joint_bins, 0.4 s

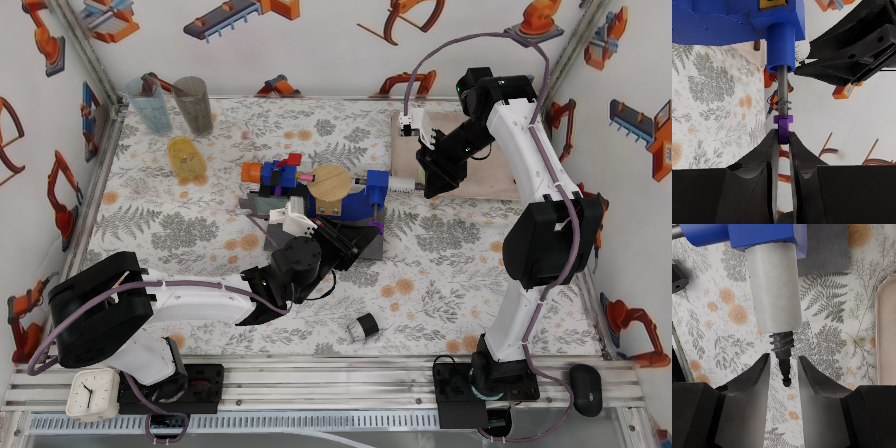R joints 7 108 107 -86 -35 -66, 336 -194 203, -4 57 -82, 96 -22 -19, 21. L joints -65 86 36 41 -28 -79, 236 -74 204, 80 -59 -14, -2 -25 97, 8. Camera -172 7 954, 49 -2 -87, -1 -100 2

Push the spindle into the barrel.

128 128 128 128 128 128 57 133 132 129 132 135 131 0
